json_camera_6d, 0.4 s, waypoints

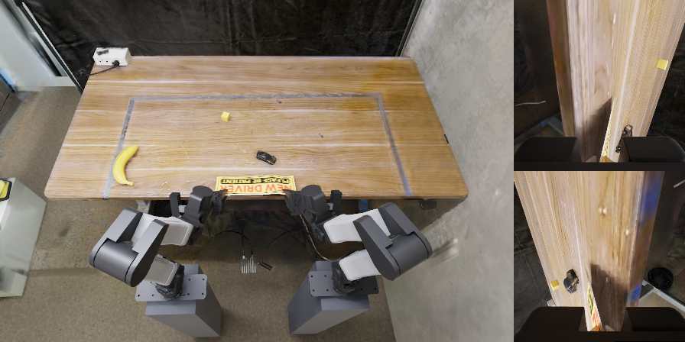R 94 71 1046, -21 -38 90, -3 92 38, 6. L -103 72 1042, 14 -38 92, -5 -93 -37, 7. Camera 965, 2 -52 -85
{"right": {"position": [0.094, 0.071, 1.046], "rotation": [0.977, -0.051, 0.207, -0.032, 0.924, 0.381], "gripper": 0.006}, "left": {"position": [-0.103, 0.072, 1.042], "rotation": [-0.989, -0.010, 0.146, -0.045, -0.927, -0.373], "gripper": 0.007}}

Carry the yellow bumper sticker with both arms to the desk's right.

{"right": {"position": [0.094, 0.039, 1.022], "rotation": [0.978, -0.065, 0.198, 0.001, 0.951, 0.309], "gripper": 0.000}, "left": {"position": [-0.105, 0.043, 1.017], "rotation": [-0.990, -0.027, 0.136, -0.015, -0.953, -0.302], "gripper": 0.000}}
